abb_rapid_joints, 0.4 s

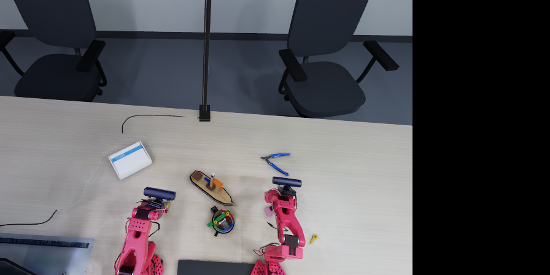R joints 5 -8 37 32 -78, 239 -223 48, 49 -6 -87, -5 99 -10, 11. L joints 7 -55 51 65 93, 162 176 93, 47 -4 -88, -10 -99 -1, 26. Camera -105 24 878, 57 0 -82, 4 -100 3
T_ROB_R: MoveAbsJ [5.4,-8.3,36.7,32.0,-77.9], vmax, fine, tool0;
T_ROB_R: g_MoveTo 11.4;
T_ROB_L: MoveAbsJ [7.1,-54.9,51.1,65.3,93.1], vmax, fine, tool0;
T_ROB_L: g_MoveTo 26.4;

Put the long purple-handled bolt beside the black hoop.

T_ROB_R: MoveAbsJ [13.4,-9.0,43.5,20.9,-88.2], vmax, fine, tool0;
T_ROB_R: g_MoveTo 10.2;
T_ROB_L: g_MoveTo 26.2;
